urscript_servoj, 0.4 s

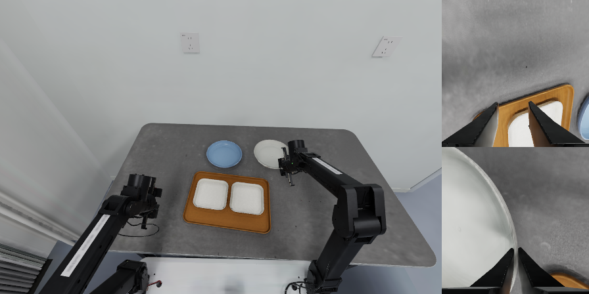R joints 5 104 75 -30 -3 86, 450 -258 82, 49 8 -87, -86 -13 -50, 4. L joints -7 56 47 -50 0 -89, 245 266 135, 49 -7 -87, 86 -12 50, 26. Camera -73 23 791, 68 1 -73, 2 -100 0
servoj([0.0842, 1.8091, 1.3104, -0.5227, -0.0479, 1.4975]) # right
rq_move(244) # right
servoj([-0.1156, 0.9731, 0.8254, -0.8802, 0.0063, -1.5508]) # left
rq_move(181) # left

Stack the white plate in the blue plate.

servoj([0.0948, 1.8043, 1.3217, -0.5347, -0.0330, 1.5149]) # right
rq_move(255) # right
rq_move(179) # left
